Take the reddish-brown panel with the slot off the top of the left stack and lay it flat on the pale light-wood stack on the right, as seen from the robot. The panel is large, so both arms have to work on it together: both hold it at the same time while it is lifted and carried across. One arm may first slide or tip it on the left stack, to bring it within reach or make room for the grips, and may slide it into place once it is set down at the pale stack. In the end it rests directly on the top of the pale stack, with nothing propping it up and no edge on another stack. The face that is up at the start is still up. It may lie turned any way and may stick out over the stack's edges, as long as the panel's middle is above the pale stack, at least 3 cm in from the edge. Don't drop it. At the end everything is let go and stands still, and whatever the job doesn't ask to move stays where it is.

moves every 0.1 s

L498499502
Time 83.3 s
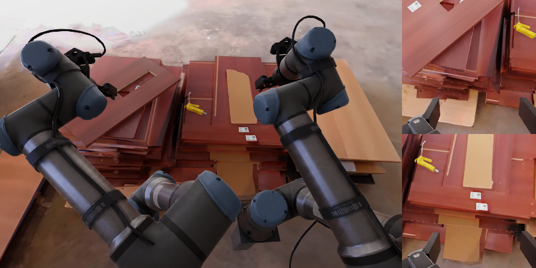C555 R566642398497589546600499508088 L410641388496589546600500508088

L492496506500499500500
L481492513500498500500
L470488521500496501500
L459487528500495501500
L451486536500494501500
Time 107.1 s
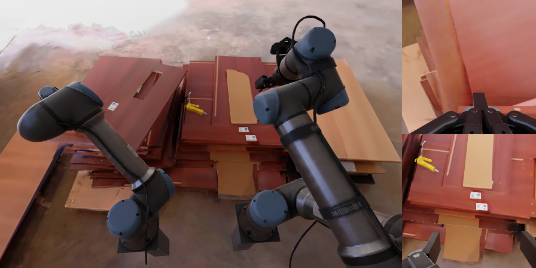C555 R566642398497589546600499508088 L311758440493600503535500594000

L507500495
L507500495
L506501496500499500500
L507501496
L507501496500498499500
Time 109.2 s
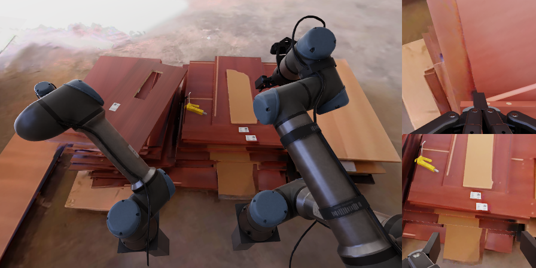C555 R566642398497589546600499508088 L314747438494600503534500594000

L516444497504510501500
L523427494505513501500
L531415490505516501500
L540406487506519501500
L548400481507520502500
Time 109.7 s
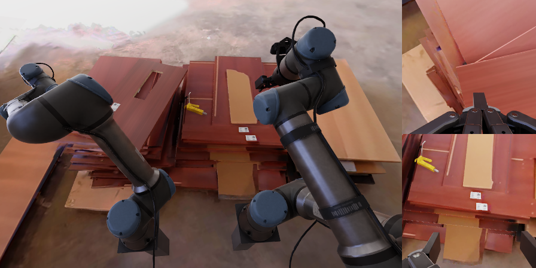C555 R566642398497589546600499508088 L327712434494599513555493583000

L557399475507522503500
L565400469508523504500
L572406464508524505500
L577412460509524505500
L580422456508524506500
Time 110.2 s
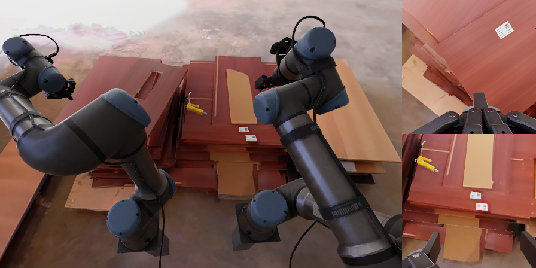C555 R566642398497589546600499508088 L354672420494596526580489559000

L582432455508523506500
L581444454508522507500
L578455455508521507500
L572466457507520507500
L564475462506517507500
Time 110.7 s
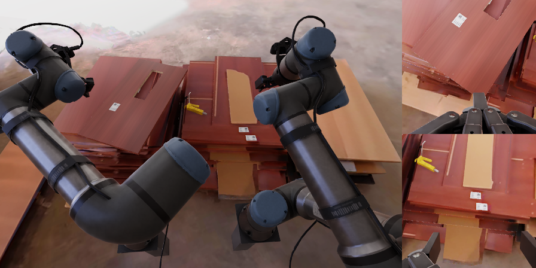C555 R566642398497589546600499508088 L393645398496591541597494524000

L556482467505515506500
L546488473504512505500
L534493480503509504500
L520497488502505502500
L509500495
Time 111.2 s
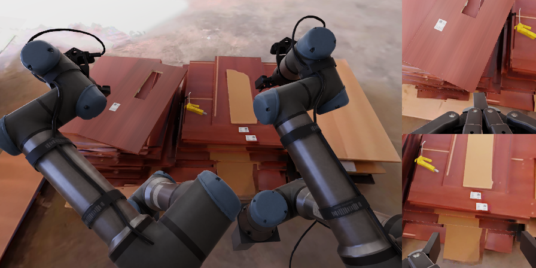C555 R566642398497589546600499508088 L410641388496589546600500509000

L502501499
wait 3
R501501501
R504503503499500497500
R508507507499499493500
R512511511498498488500
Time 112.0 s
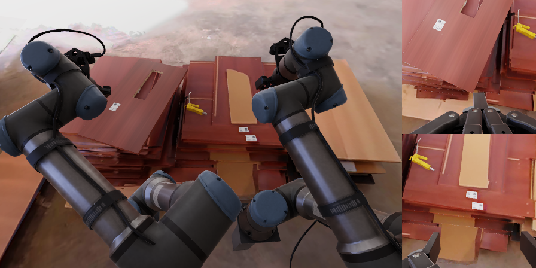C555 R567643399500589546600496508088 L410641388496589546600499509000

R516513516498497485500
R520516519496496482500
R523517521496495479500
R525517523495494475500
R526514525494493472500
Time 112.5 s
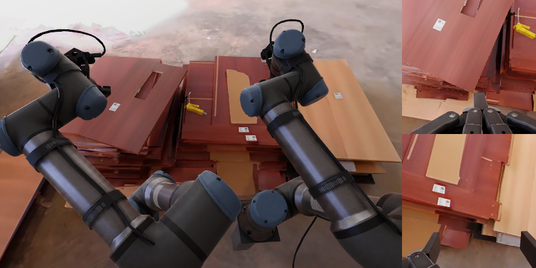C555 R578650408527587542592464517088 L410641388497589546600499509000

R527512527493492470500
R527509529492491468500
R524505532491489466500
R521502535490488463500
R516497537489487461500
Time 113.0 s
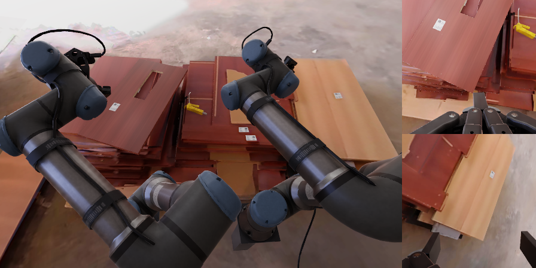C555 R589652423563568538557426537088 L410641388497589546600499509000

R510492539489486460500
R501488542487485459500
R492486544487484458500
R482485546487484457500
R471484547487484457500
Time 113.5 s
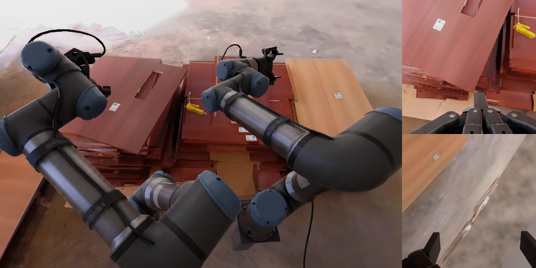C555 R587646442584525547491420559088 L410641388497589546600499509000

R460485548487484457500
R450487547488484457500
R441491545489484458500
R432497542489484458500
R425503539490484459500
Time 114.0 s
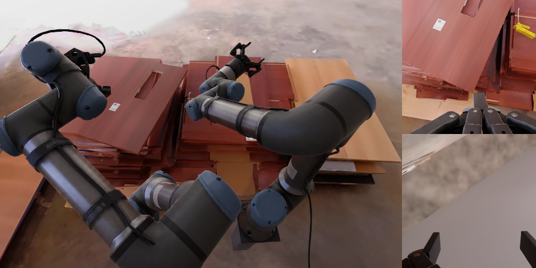C555 R562642463571481567432459561088 L410641388497589546600499509000

R421509534492484460500
R418513528494484462500
R417518522495485464500
R419523516495486467500
R423527511496487470500
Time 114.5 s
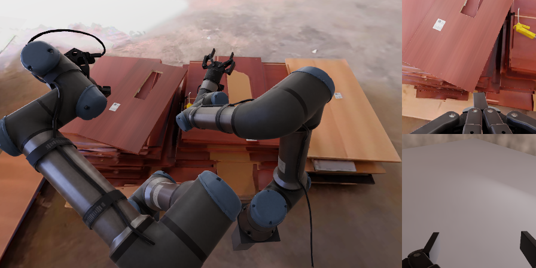C555 R525649474534457583410511543088 L410641388497589546600499509000

R427529507497487472500
R434529503498488475500
R442528500499489478500
R451526497500491482500
R461522496500493486500
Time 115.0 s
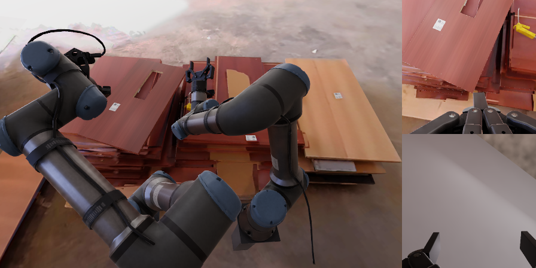C555 R498661475503452588414543527088 L410641388497589546600499509000

R472517496500495490500
R483510498500497494500
R493506499500498497500
R498502500
hold
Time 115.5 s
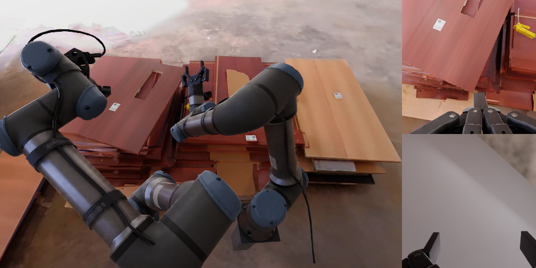C555 R492665474496452587416550523088 L410641388497589546600499509000

hold
hold
R495503499500499498500
R481512497500497493500
R460525492500492486500
R439541485500487479500
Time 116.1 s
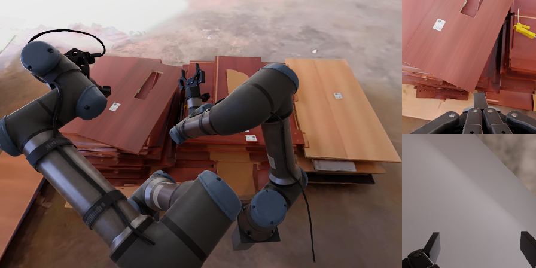C555 R486668473489452587420556520088 L410641388497589546600499509000

R424555476502483473500
R415569465503480469500
R411582452504476467500
R413591439505473467500
R420599427506471468500
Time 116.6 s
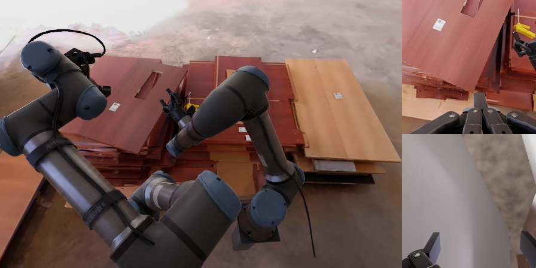C555 R445704453436468570455589500088 L410641388497589546600499509000

R431601417507470470500
R444599411507470473500
R459591410507470477500
R472580415505473481500
R484566426504477485500
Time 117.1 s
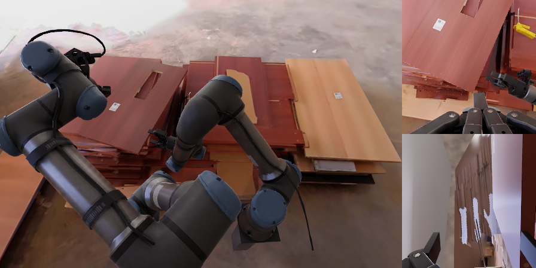C555 R424742417406491533490599498088 L410641388497589546600499509000

R492549442503482490500
R497530464502488494500
R499514483501495498500
R499504496
hold
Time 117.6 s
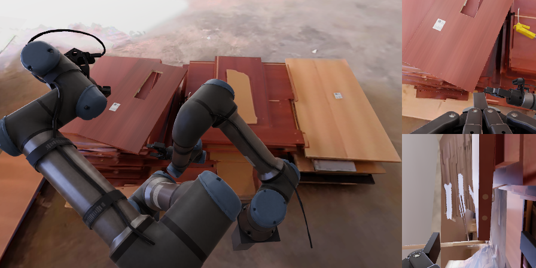C555 R422755402401499517499600500088 L410641388497589546600499509000

hold
hold
R494501501500500499460 L500499500500500500540
R489502502500500499460 L500500500500500500540
R484502502500500500460 L500500500500500500540
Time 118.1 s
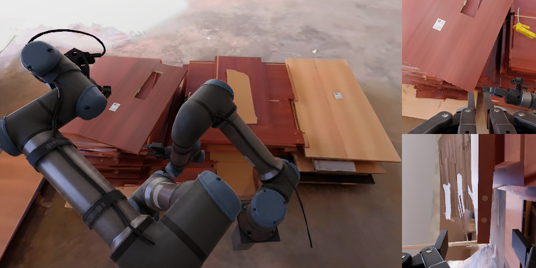C555 R419756402401500517500600500065 L410641388497589546600499509018

R484502502500500500463 L500499500500500500537
R483502502500500500478 L500499500500500501525
R484502503500500500488 L500499500500500501513
R487503502
R487501502
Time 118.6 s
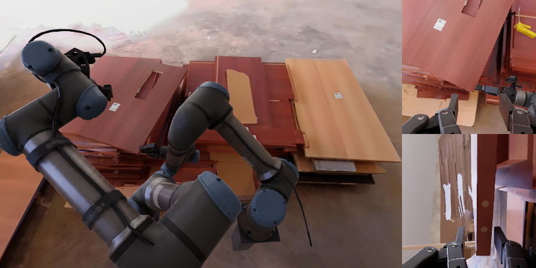C555 R413756403401500517500600500035 L410641388496589546600500509049

R486500502
R483499503
R484500503
R485500502
R486500502
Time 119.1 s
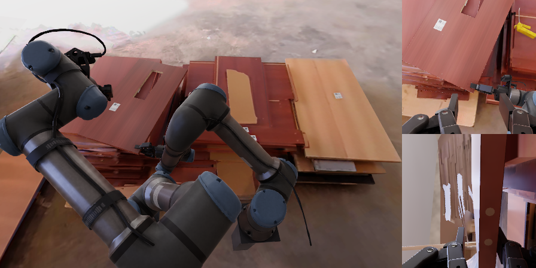C555 R406756404401500517500600500035 L410641388496589546600500509049

R486500502
R489501502
R493501501
R497501500500500500464
R499500500500500500464
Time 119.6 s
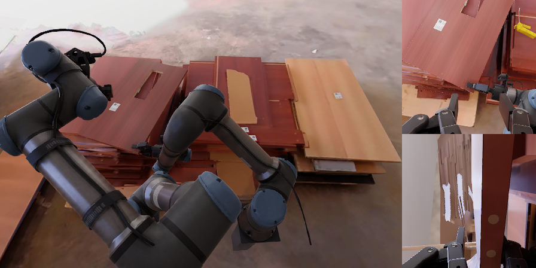C555 R402756405401500517500600500028 L410641388496589546600500509049

R500500499500500500465
R499497499500500500480
R499497500500500500481
R498496500500500501481
R498495500501499501481
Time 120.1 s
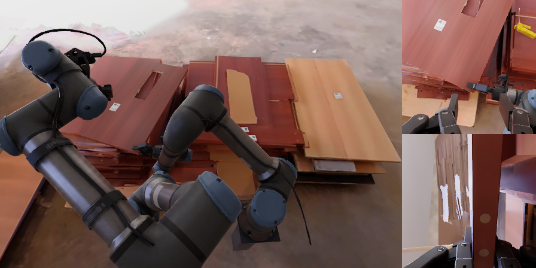C555 R403758405402501517501600499019 L410641388496589546600500509049

R497494500
R498495500
R498495500
R498495500
R498496500500500501490
R499496500
R500495501499500502490
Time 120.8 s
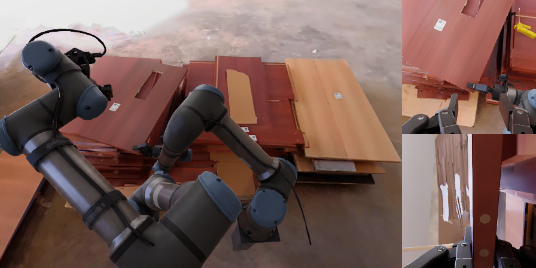C555 R403758405401501517501600499019 L410641388496589546600500509049

R501494501
R501492501
R502492501
R503490501500500501490
R504488502
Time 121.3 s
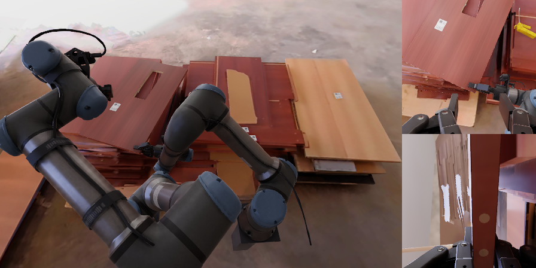C555 R404756405401501517501600498019 L410641388496589546600500509049

R505487502499501501490
R506487502
R509486503499502501490
R510485504 L500500500500501499500
R512484504499502501490
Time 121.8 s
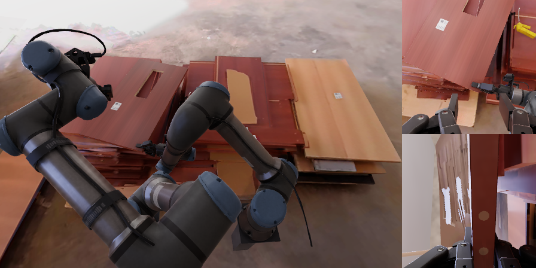C555 R409753406402501519501600496019 L410641388497589546600500508049

R512484505
R512484505499502501490 L500500501500501500500
R511485505499502501490
R512485505499503501490 L500500500501502500500
R507488504
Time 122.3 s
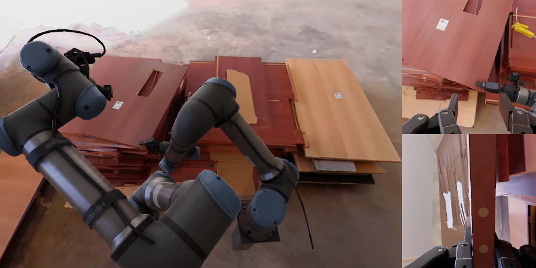C555 R415749407402502522501600494019 L410641388498588547600499506049

R508488505500502501490
R509488505500502501490
R513486506500503501490 L500501500500501499500
R513487507500503501490
R512487507500503501490 L500500501500502499500
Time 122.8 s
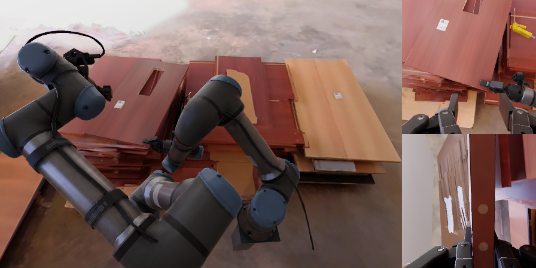C555 R420746409403503525501600493019 L410641388499588547600499505049

R513486507499503501490
R513486507499504501490 L500499501500502500500
R512487506500503501490
R512488506500503501490 L499499500501502500500
R512487507500503501490
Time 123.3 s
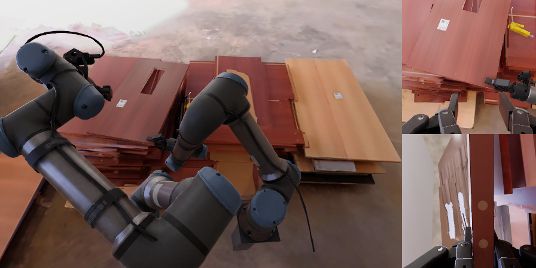C555 R426743411405504530501600491019 L410641388500588548600498502049

R513487507500504501490 L499499500501502499500
R513488508500504501490 L501500501
R514488508500504501490
R513488508500503501490 L500500501500501500500
R513488508500504500490 L499499500501502500500
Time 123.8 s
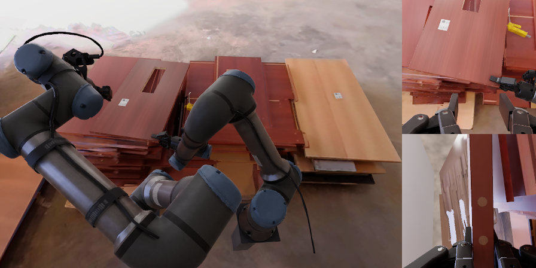C555 R433740413406505534501599489019 L410641388502588548600497500049

R512489507500503500490
R513488507500504501490
R513489508500503501490 L500500500500501500500
R513489508500504501490
R513489508500504500490 L500500501500502499500
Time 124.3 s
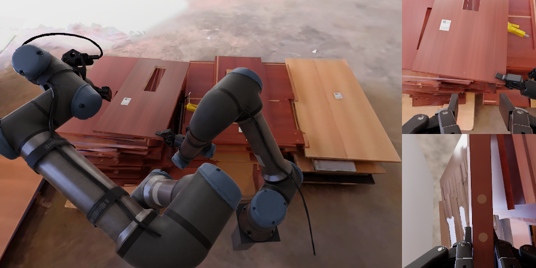C555 R438738416408506539501599488019 L410641388503587549600497498049

R514489508500504500490
R514489508500504500490 L500499501501502499500
R514490508500504500490
R512490507500504501490
R512490508500503501490 L500500500500502500500
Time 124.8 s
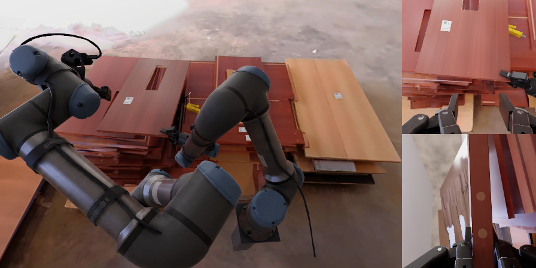C555 R445735419411507545502599487019 L410641388505587549600496496049

R512490508500504500490
R514490509500504500490
R514490509500504500490 L499500501501501499500
R514491509500504500490
R513490509500504500490 L500500501501502500500
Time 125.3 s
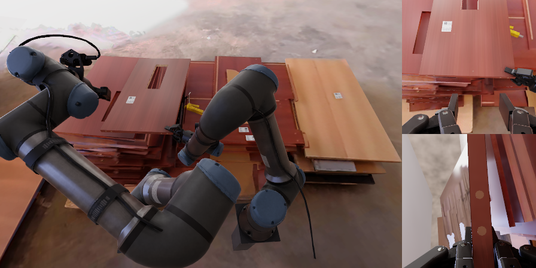C555 R451733422414509550502599485019 L410641389507586550600496494049

R514490509500504500490
R513491508501504500490 L500500500500502500500
R513491508501504500490
R513491509501504500490 L500500500500502499500
R513491509500504500490
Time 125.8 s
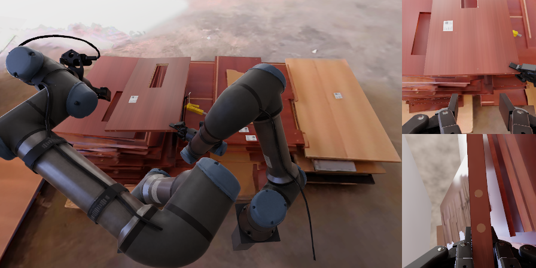C555 R458731425417511554503599485019 L410641389508586550600495491049

R513491510500504500490
R514491510500504500490 L499500500501501500500
R514490510500504500490 L499500500
R514490509500504500490 L500500500501502499500
R512491508501504500490
